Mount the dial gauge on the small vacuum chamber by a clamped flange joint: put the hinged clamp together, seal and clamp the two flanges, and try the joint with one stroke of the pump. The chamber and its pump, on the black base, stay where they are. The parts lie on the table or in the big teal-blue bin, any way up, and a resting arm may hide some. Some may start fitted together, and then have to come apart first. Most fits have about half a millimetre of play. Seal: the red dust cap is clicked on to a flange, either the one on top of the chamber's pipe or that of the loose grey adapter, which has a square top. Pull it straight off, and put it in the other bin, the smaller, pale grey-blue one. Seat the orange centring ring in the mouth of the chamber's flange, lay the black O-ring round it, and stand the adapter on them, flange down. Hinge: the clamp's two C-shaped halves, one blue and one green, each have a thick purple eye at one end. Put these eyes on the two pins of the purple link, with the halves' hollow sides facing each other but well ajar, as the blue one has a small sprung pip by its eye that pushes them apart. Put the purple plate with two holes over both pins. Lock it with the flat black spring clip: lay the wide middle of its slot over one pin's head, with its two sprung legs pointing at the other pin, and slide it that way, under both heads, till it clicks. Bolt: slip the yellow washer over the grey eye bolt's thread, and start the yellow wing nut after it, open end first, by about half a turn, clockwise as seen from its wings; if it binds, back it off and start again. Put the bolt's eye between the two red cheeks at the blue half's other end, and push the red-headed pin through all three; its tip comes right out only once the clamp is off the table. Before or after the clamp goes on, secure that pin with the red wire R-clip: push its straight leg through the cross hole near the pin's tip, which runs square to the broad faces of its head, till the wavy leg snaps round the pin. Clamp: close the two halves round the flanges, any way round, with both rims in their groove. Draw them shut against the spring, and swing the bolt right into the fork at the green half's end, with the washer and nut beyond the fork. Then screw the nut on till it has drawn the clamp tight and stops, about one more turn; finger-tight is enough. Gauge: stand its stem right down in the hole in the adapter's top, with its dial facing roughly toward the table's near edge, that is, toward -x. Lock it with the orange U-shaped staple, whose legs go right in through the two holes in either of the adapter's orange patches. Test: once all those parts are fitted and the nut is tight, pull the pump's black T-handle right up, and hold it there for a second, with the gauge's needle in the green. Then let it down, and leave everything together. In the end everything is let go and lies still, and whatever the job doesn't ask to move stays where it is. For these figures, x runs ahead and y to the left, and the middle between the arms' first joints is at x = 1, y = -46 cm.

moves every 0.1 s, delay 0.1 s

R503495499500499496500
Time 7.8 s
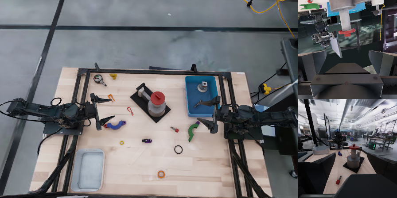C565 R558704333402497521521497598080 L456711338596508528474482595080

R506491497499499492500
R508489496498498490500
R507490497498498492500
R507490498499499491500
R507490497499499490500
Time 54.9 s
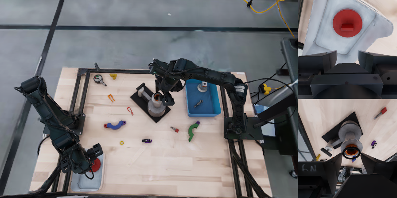C565 R510710353465593492523501403046 L430731272515594470589501546038

R499504499
R500504499
R500505499
R500504500
R499503500
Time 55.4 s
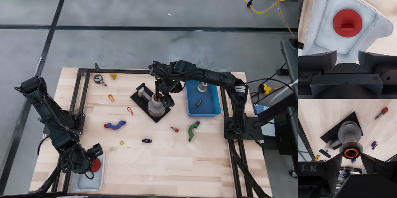C565 R510713353465593492524501403046 L430731272515594470589501546038

R500504500
R500504501
hold
hold
hold
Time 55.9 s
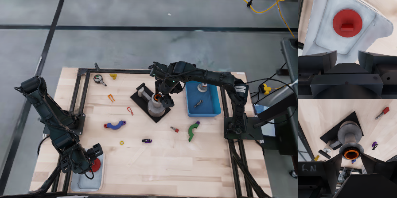C565 R510714353465593492524501403046 L430731272515594470589501546038

hold
R500500500500500500514
R500501499500500500511
R500500500500500500510
hold
hold
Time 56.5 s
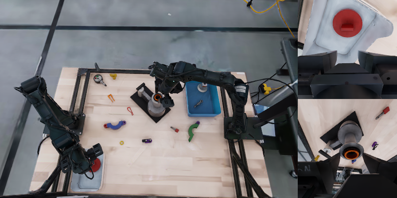C565 R510714353465593492524501403056 L430731272515594470589501546038

hold
R501494500
R502488500
R502485500
R502484500
R502484501
R502486501
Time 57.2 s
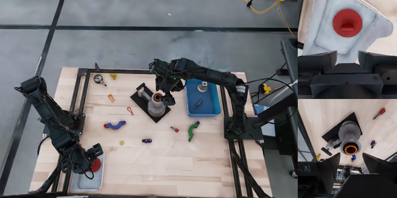C565 R511707353465593492523501403056 L430731272515594470589501546038

R502488500
R501492500507482502500
R501497500514464503500
R500500500518455504500
R500501500518456504500
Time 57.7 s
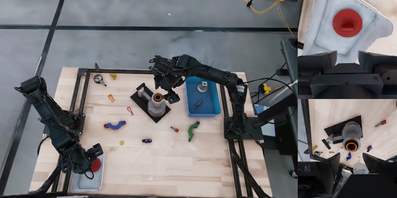C565 R511704353465593492553513416056 L430731272515594470589501546038

R500501500510474502500
R500499500503492501500
hold
hold
hold
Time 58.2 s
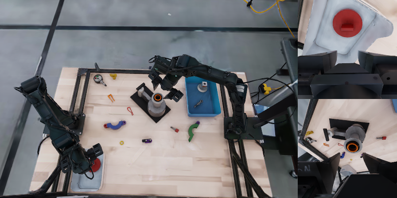C565 R512704353465593491575522437056 L430731272515594470589501546038

hold
R501501503501499500500
R505504510504498500500
R510508518507497499500
R517511527510495499500
R524515534512493498500
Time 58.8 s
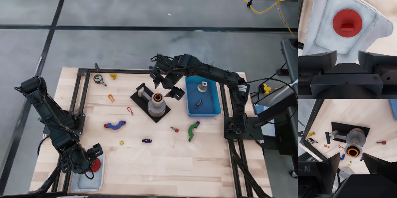C565 R516707359466594497578526443056 L430731272515594470589501546038

R531519539514492497500
R538523541516491495500
R544525540517490493500
R550527539517490491500
R556528536516490489500
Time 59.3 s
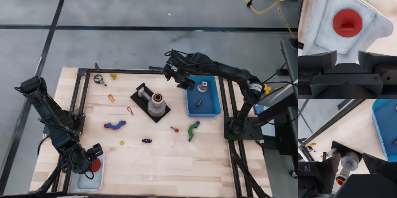C565 R536718379474595517588531465056 L430731272515594470589501546038

R560528531515489487500
R560528525514489486500
R560528519513490486500
R557526512511490486500
R554524508508492486500
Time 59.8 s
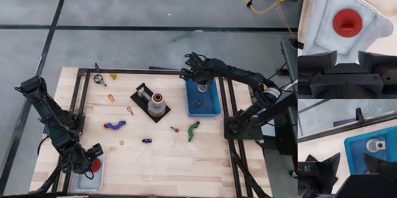C565 R567732390491593534598514488056 L430731272515594470589501546038

R547521504506493487500
R538517501505494489500
R528512499504495492500
R516506499502497495500
R506502500
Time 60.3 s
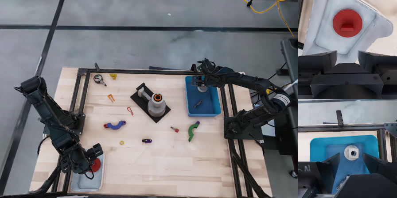C565 R584740390502591540600499498056 L430731272515594470589501546038

hold
hold
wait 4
R500503501500501500488
R501506502500501501488
R501507502500501501493
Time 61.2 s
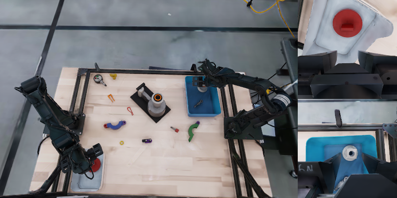C565 R585740391503591541600498498049 L430731272515594470589501546038

R501506501
R500506501500501500500
R500505501
R501505501
R501505501
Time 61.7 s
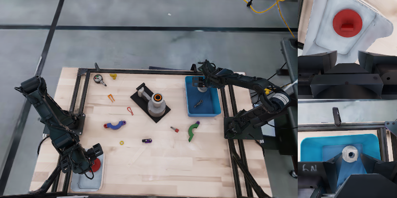C565 R586743391503591541600499497045 L430731272515594470589501546038

R500504501500501500500
R500504501
R500505501
R500505501
R500505501
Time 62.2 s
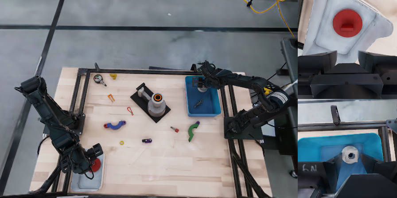C565 R586745392503591541600499496045 L430731272515594470589501546038

R499505501
R499505501
R500503501
hold
hold
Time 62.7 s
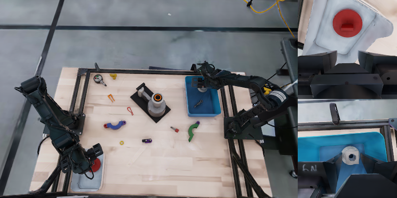C565 R586747392503591541600499495045 L430731272515594470589501546038

hold
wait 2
R500500500500500500460
R499500500500500500460
R501501499500500500469
R500500500500500500474
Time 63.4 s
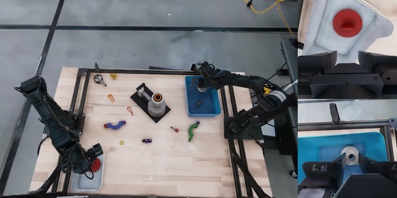C565 R586747392503591541600499495028 L430731272515594470589501546038

R500500500500500500473
R500499500500500500473
R500494500
R500489499
R500486500
R500486500
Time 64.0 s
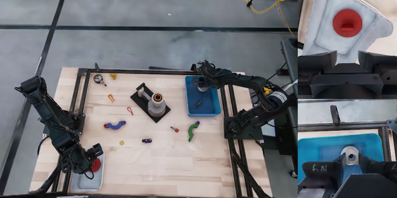C565 R586744392503591541600498495028 L430731272515594470589501546038

R500485500
R500484500
R500484500
R500486500
R500492500
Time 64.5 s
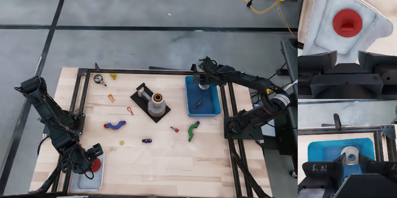C565 R586738392503591541600498496028 L430731272515594470589501546038

R500497500
hold
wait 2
R495496500500498500490
R482489498499490500490
R466478494498480500490
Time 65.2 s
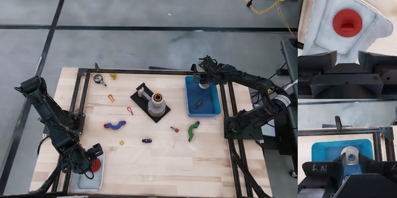C565 R583734392502591541600498500028 L430731272515594470589501546038

R452468488498471499490
R444459480498465498490
R441455471498460498490
R442452462499458499490
R448453456499459500490
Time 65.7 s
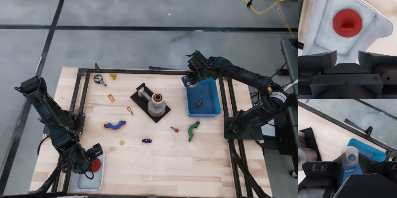C565 R556714381480593531581498558028 L430731272515594470589501546038

R458455454500462500490
R469462457500467500490
R478472465500474500490
R488483478500484501490
R495494491500493500490
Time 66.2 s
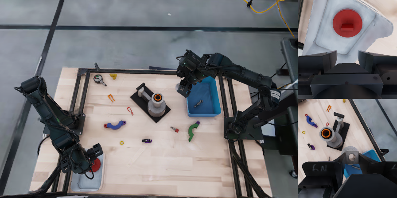C565 R540697363466593516542499591028 L430731272515594470589501546038

hold
hold
hold
hold
R491500498500497500490
R470501493501489501490
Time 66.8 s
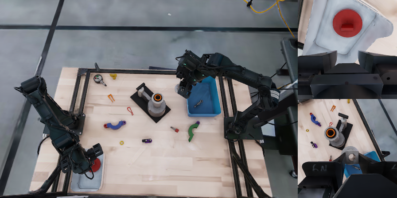C565 R539697363466593515540499592028 L430731272515594470589501546038

R445503484501479502490
R432507477501473503490
R438510476501475503490
R458509482501483502490
R482505492501493501490
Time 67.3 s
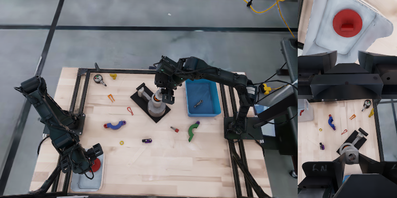C565 R512701354460592502503499600028 L430731272515594470589501546038

R496500498
hold
hold
hold
R501502501
R501504501
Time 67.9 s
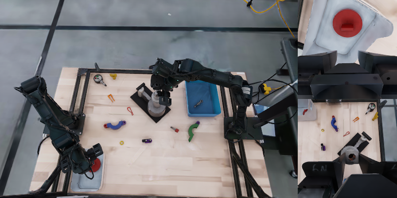C565 R511702353459591502502499600028 L430731272515594470589501546038

R500504501
R500504500
R500504500
R500505500
R500504500
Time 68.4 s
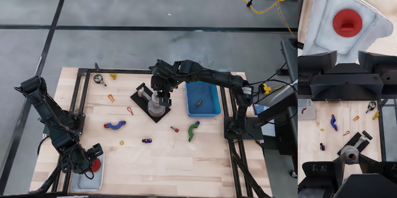C565 R511704353459591502502499600028 L430731272515594470589501546038

R500504500
R500503500
hold
hold
hold
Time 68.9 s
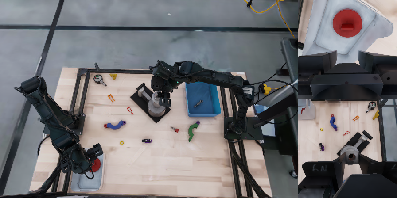C565 R511705354459591503502498600028 L430731272515594470589501546038

R500501500500500500514 L500500500500500500489
R500501500500500500509 L500500500500500500489
R500500500500500500507 L500500500500500500493
hold
hold
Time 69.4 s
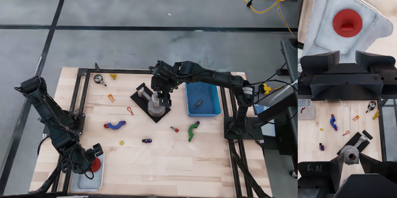C565 R511705354459591503502498600036 L430731272515594470589501546028

hold
L505499501501501499500
L512498501502503497500
L515498501502504496500
L515498502503503495500
L515498502503503495500
L516498501502504495500
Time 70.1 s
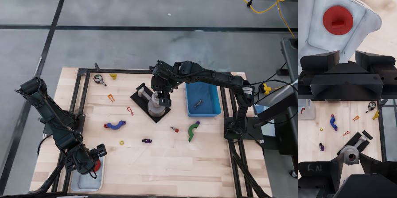C565 R511705354459591503502498600036 L436730272519594473591493541028

L514499501502504496500
R501495500 L514498501502503496500
R502489499 L514498501502503496500
R502486498 L515498501502504496500
R502487498 L515498502502504496500
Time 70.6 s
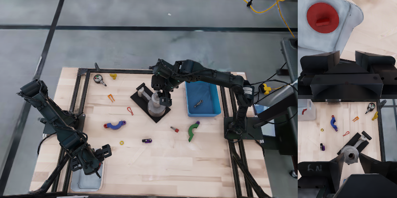C565 R511701353458591503502498600036 L443730273523594474593486535028

R503487497 L516497502502503496500
R503486497 L515497501502503496500
R502488498 L513498501503503496500
R500494494500499501500 L513499501503503496500
R498499488 L514499502502503496500
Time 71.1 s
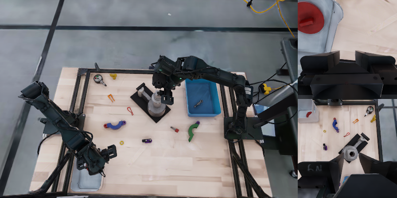C565 R512696352458591502502498600036 L450729273528593476594479528028

R497501485499499502500 L514498502502504496500
R497501485 L514498502502504496500
R497500485500499502500 L514498501502503496500
R497500485500499502500 L514498502502503496500
R497500486 L514498502502503496500
